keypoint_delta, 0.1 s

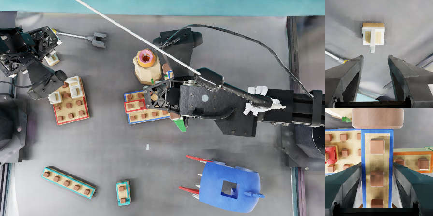R 36 560 111, -4 96 27, 99 0 15, 31. L -337 638 225, -14 97 21, -80 2 -60, 27. Camera 721, 0 99 12, 100 0 0

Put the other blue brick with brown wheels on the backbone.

R500503496530500506469500498 L506507501501500503495501497
